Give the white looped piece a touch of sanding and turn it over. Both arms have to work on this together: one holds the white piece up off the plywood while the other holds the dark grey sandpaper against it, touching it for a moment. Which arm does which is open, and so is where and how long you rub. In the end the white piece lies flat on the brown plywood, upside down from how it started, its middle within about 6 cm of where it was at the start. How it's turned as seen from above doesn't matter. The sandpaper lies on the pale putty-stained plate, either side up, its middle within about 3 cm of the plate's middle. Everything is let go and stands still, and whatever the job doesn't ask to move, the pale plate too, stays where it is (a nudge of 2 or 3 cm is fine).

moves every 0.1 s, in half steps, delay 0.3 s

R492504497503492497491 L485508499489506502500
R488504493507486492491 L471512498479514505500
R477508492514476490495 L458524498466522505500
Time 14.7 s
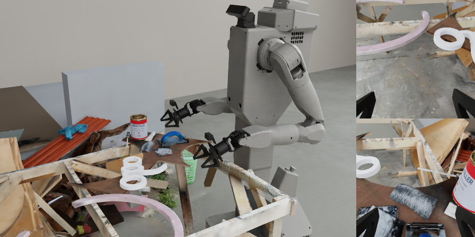C520 R478687747412536470467498594089e629675796 L522689627414539467465502594090e669675687

R469504491517470489500 L447520493457526508500
R467506492517468487500 L442522490454528509500
R465502491517470487500 L443524492455530507500
R468502488515470488500 L444522490455528507500
R468504488515468488500 L443520492454528509500
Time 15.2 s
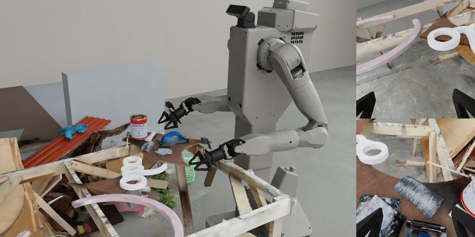C520 R475690745422548459450493587080e618676806 L514695628408528473479524595090e668676674

R469506493517468487500 L443518492456528510493
R466506494517468487500 L444518490456528510493
R464502493517470487500 L443516488454528509490
R464502493517470487500 L442518490454528509494
R464500493517470489500e378452555 L442516490454528509490
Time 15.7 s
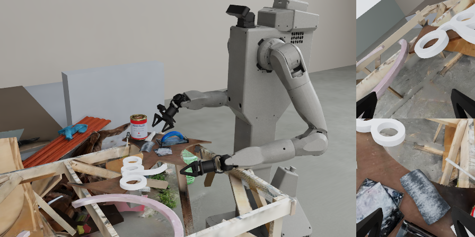C520 R469694741443564448428490568080e594673822 L502703629402514490500558582084e660677654

R463500495517470489500e377446551 L440518489456528510493
R462502499519468488500 L438518488456528510490
R458500498517468487500 L436516489456526510494
R455498496517468487500e378444513 L430514494457526514490
R453500494519466488500e378442502 L426512499458526517493
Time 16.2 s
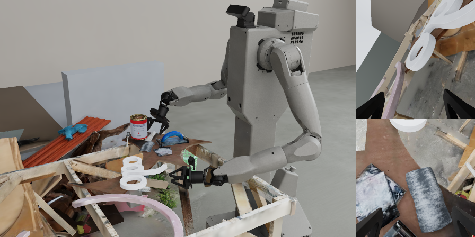C520 R465699738467577446411493545080e568664835 L490711629401508512513585551067e646676639

R458498493517472489500e398452495 L420512509456524520494
R462494494514476492500e414460492 L421506514462522522500
R469488497508486496500e443472494 L442498508477514515500
R475484499502494501500e471484498 L454492509485510512500
R489488500 L464490510487508512500
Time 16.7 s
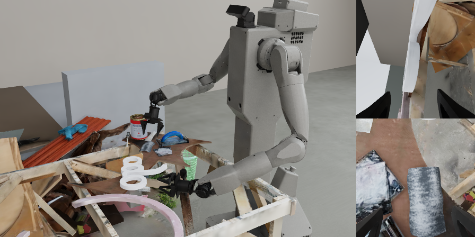C520 R460702737488586451403500524080e547655837 L475719631405505532509599512053e627675630

R501498496 L478504509490506505500
R506500496 L485494501
R504498495 L491488501
R503498497 L493488502
L495490502
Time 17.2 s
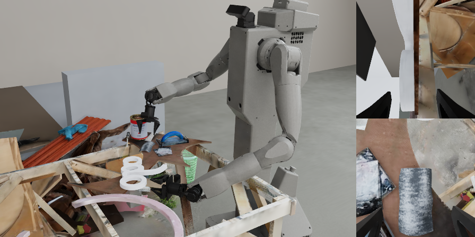C520 R455700737490588453402499520080e540651837 L468720633408502539502600499052e615674628

L495492502
L495494502
L496494501
L498496499
hold
hold
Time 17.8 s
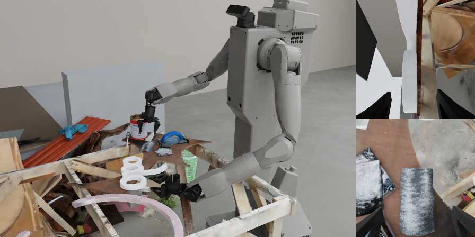C520 R456701737490588453402499520080e541651837 L467719633408502539502600499052e615674629

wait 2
R498520495 L488500504
R496538492502500501500 L475498510
R496560488 L460494515
R498568482504500501500 L453492523
R496562482 L456492522
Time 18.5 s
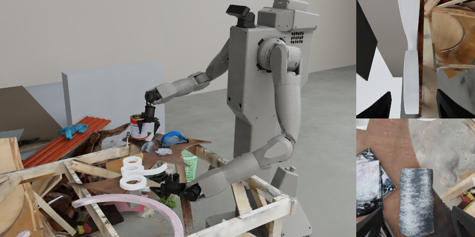C520 R456702737490588453402499519080e541652836 L466719633408501539501600499052e613674629

R495552483 L462494518
R491534488 L472496511
R492524493 L479500505
R493514495 L487502502500500500487
R495510496 L491502501500500500487
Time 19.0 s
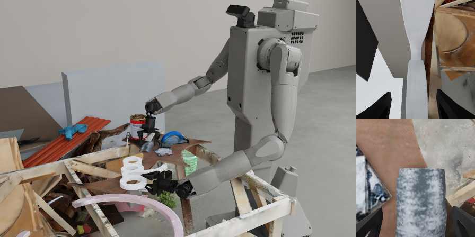C520 R456717734490589455402499519080e542657831 L457717638408501540501600500052e605674632

R495508496 L495500502500500500485
R495506496 L499500504500500500492
R497506497501500503463 L499502502500500500466
R497506497501500503463 L499502502500500500471
R496504499501500503476 L499500502502500501481
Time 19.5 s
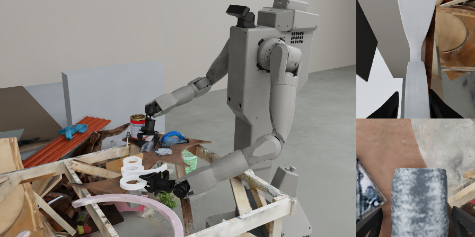C520 R455720734490588454402499519080e542658829 L454717638408501539501600500032e602673633

R496504499501500503480 L499500502500500500481
R496504499502500501480 L499500502500500500481
R496504499502500501480
R497504501
hold
hold
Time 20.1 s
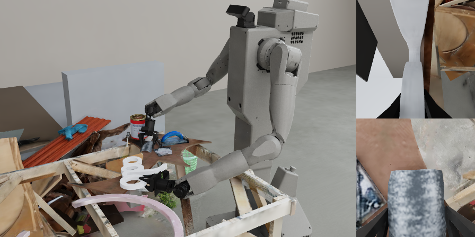C520 R455720734490588454402499519064e542658829 L454718638408501539501600500021e602673633

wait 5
R501488498 L500490500
R501472498498500499490 L500480500
R494438487494496500490 L501460498
R487410476490494498490 L503444497
R461404460489492500490 L503436492
R441412446489490502490 L503438486
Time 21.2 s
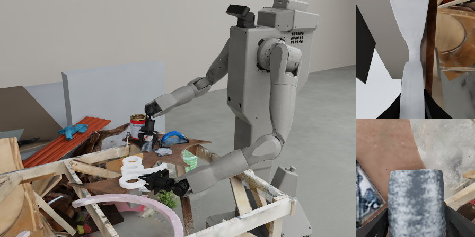C520 R455719733490589454402499519064e541658828 L453716640409503540503600498021e603673632

R436424436488488504490 L502448488
R441432429489488502490 L501454492
R453450419489488500490 L502476494
R459460408487488502490 L502486494
R478480420489490502490 L501492492
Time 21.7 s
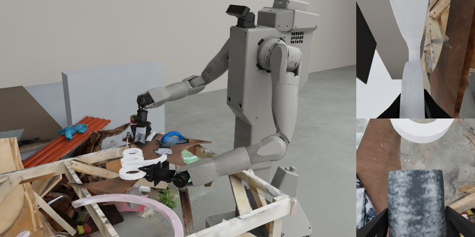C520 R446702723494585447401500511064e531655823 L454705640409503541503600499021e607673630

R495494437492492499490 L501492492
R503498469496496499490 L500492494
R501496492 L499494497
R499492502 L498494499
R499490504 L499496497
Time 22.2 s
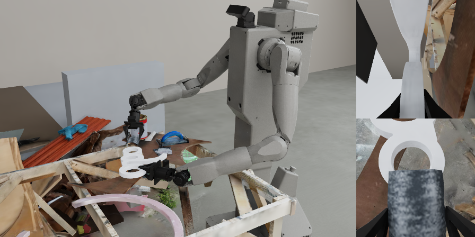C520 R439697705497581441400499504064e523655809 L454704640409502540502600499021e608673630

R499490504
R499494504
R499496502
hold
hold
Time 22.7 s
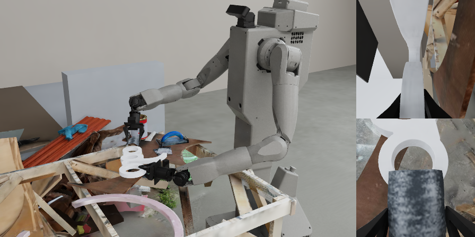C520 R439698705498581441400500504064e522655808 L454703639408502540502600500021e608673630

R502506501
R501514503
R503524503
R508532503
R509536505
R509532503
R506520489
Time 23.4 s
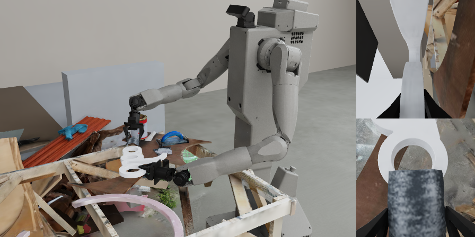C520 R439699706497580441400499503064e523655809 L454703639408502540501600500021e608673629

R504514478
R503508469 L499496502
R505504463 L499494504
R506502483 L499494508
R505506504 L499494508
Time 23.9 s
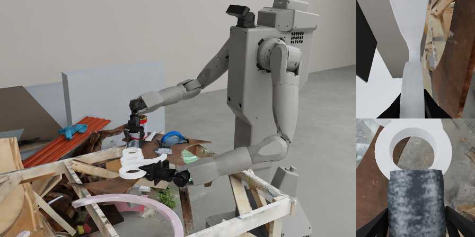C520 R440703705497580441400499504064e524657808 L454704638408503539502600499021e608673629

R504510523 L500498506
R505514532 L501498504
R503514514
R502510494 L499496496
R501506479 L500498494
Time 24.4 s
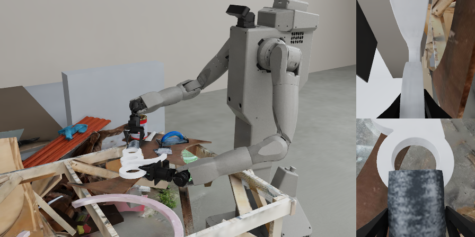C520 R440702703498580440400499503064e523657806 L454704639408502540502600499021e608673629

R501506473 L500498494
R504508489
R506512506 L501500504
R506514517 L501500509
R508514520 L500502506
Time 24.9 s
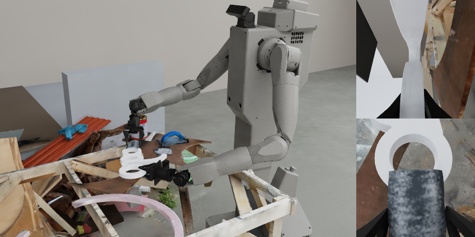C520 R439702703497580440400499503064e523657806 L454703638408502539502600498021e608673629

R507512515
R505512510
R504512506 L499498496
R505512504 L499498496
R504512506 L499500496
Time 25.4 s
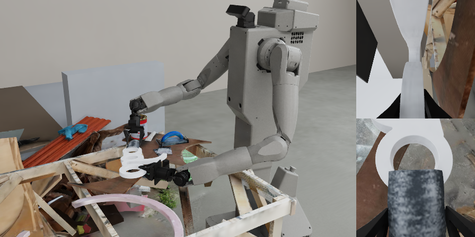C520 R440702704498580440400499503064e524657807 L454703639408502540502600499021e608673629

R504512506 L499500496
R503512503 L499500496
R503508503 L499498496
R501506503 L499498496
R501506503 L499498497
R501506503 L499496497
R501504503
R501504503
R501504503
R499504502
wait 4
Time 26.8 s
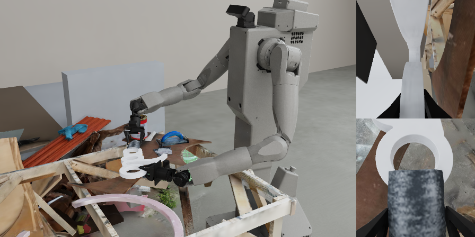C520 R440703704498580440400499503064e524657808 L454704639409503540503600499021e608673629

R499484515
R500470528
R510474555 L500494500510500497490
R519486571500498500490 L501496503519500490490
R552504544503496499490 L505494510533504480490
R580508508504492499490 L513504528543510471490
R596500477504488501490 L519506537547512470490
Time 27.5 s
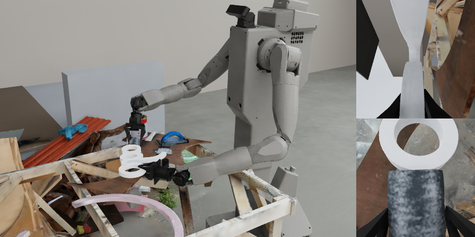C520 R441701712497581442400499503064e526656813 L453700637408499538501600506021e608673629

R598498470502488501490 L521512542545512470490
R588502481504492501490 L522510544546512468490
R585504488506492500490 L522504544547512470490
R579512486504492501490 L524504545545512470490
R577522481502494501490 L524506545545512470490
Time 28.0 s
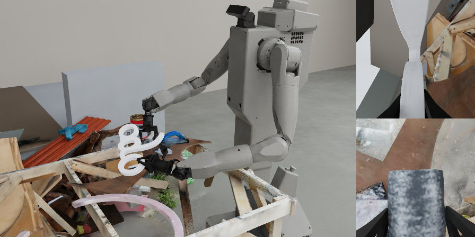C520 R460707716501585448400500498064e534656823 L454691638408498540519586547021e609675633

R557526485 L525510548545512470490
R542522485500496500490 L526512550545512470490
R516508485 L527518555545514470490
R502498484 L528518557545514470490
R496490482494500500490 L528524557545514470490
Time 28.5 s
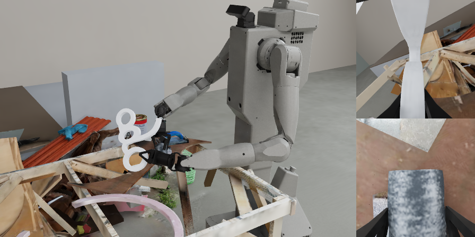C520 R478716717503589454400501494064e540658828 L456685642409498542536549579021e612677638

R497488480494500500490 L528524557545514470490
R498488482494500500514 L526528556547514470490
R497486484496500501513 L528526557546514472490
R499486485496500501516 L527528555546514472490
R500482483494498500506 L527528555546516472490
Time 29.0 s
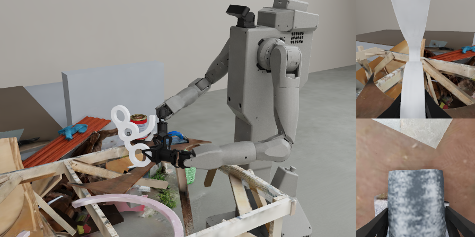C520 R479719716503589455400500494065e542659828 L459684648411500545545499589021e615680645

R499468485493498502500 L524532551546514472490
R499458491 L524532551548514473490
R496430505 L523536549548514473490
R495410519498502499500 L520540545548514473490
R491404537496508501510e506476541 L518548538548512473490
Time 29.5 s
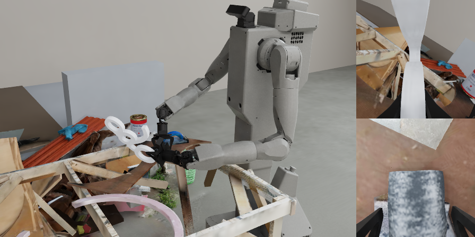C520 R479718716503589454400500494080e542659828 L463687654412502548541450576021e616682655

R487408546495512502510e518476545 L515550535548510473490
R501422549494514500506 L511556534549510471490
R516432549495512496500 L509560533551510472490
R508442541494510498500 L508558531550510474490e484498513
R502452530496508501500 L503554527550510474490e484498503
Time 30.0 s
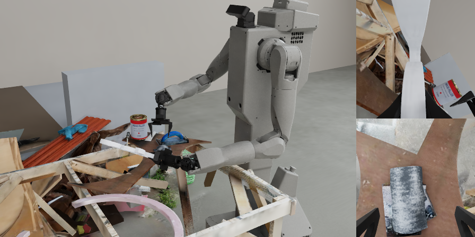C520 R476697722498587451400498501088e542654835 L465696657415503552524414544021e613684665

R503476514 L505542521540510478490
R508492503 L502532507531504484490
R506496496 L500526517518504496490e497498484
R504494495 L500532530508506503490e507498458
R504492495e494490506 L503534520501506503490
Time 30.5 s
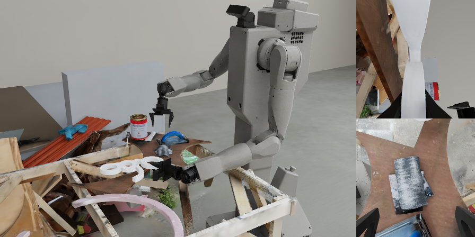C520 R476687731495586449400499509089e546650843 L467710658417504556499400506021e609683669

R504492495e491488507 L506532489
R501494498 L503518497e509498457
R491492501 L502512511e513496454
R496494499 L508512514499504504490
L510512497
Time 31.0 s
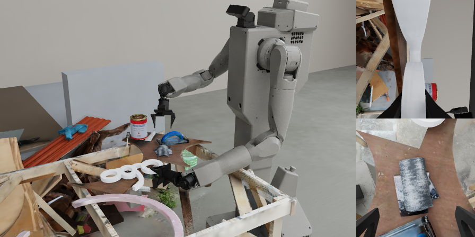C520 R478687730497585448400501508089e546649843 L466716659418502557497400499021e608683665

L508512507e508498479
L509510512e507498481
L509510510
L511510506
L509510512
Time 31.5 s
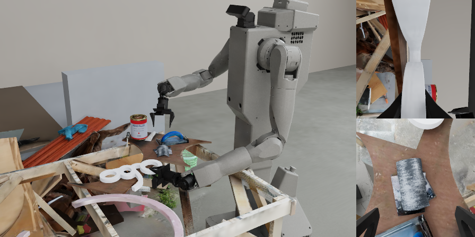C520 R477686730496585448400500508089e546649843 L465717660417501556498400499021e609682659

L507508509
L506506506
L504504506
L502502505
hold
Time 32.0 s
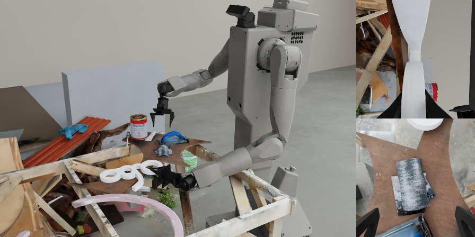C520 R477686730496585448400500508089e546649843 L466717660418501557499400500021e609682657

hold
hold
L500498500499500502524
L500498500499500502524
L500500500500500500521
L501506498
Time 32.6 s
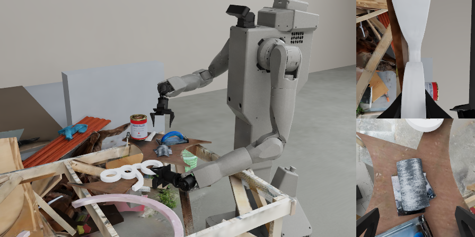C520 R477686730496585448400500508089e546649843 L466718661418501558499400500021e609682657

L501504498
hold
hold
L514500490498500499540
L527500480498500499540
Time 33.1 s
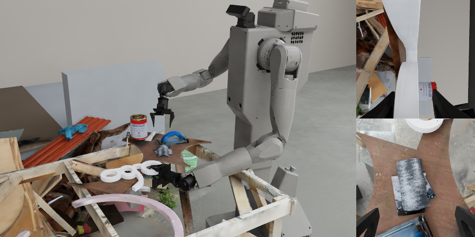C520 R477686730496585448400500508089e546649843 L466717661418500558500400499043e610682657

L551500465500500500533
L570504453501500498514e571494441
L580504450501500498505e582490428
L583504443e581484425
L568504448
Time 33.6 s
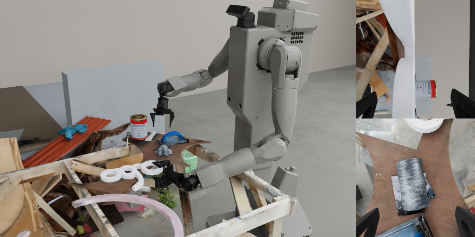C520 R477686730496585448400500508089e546649843 L471715657418499557501400500087e615682654

L548504462
L524500487e523490472
L509498505e510492478
L502502505
L498498493
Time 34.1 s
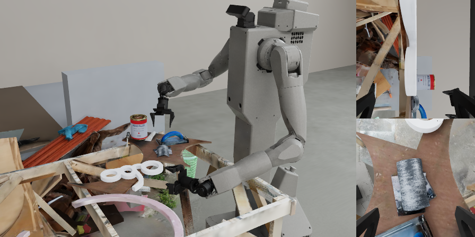C520 R477686730496585448400500508089e546649843 L486716645418501557499400500090e629680642

L500498494
hold
hold
hold
hold
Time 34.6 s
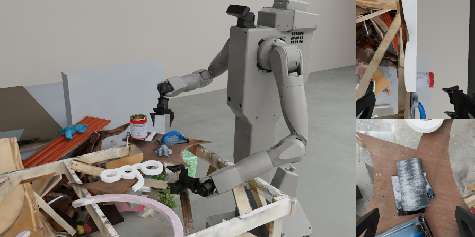C520 R477686730496585448400500508089e546649843 L487716647418500558499400500090e630679640

hold
hold
hold
hold
hold
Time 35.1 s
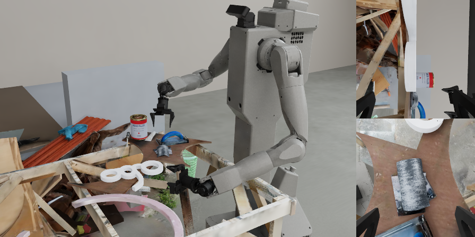C520 R477686730496585448400500508089e546649843 L487716647418500558499400500090e630679640

hold
hold
hold
hold
hold
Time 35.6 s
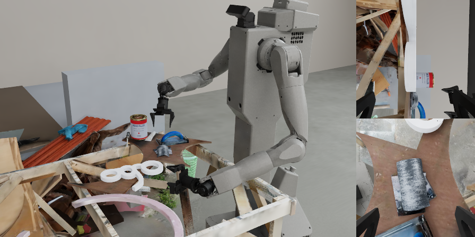C520 R477686730496585448400500508089e546649843 L487716647418500558499400500090e630679640

done
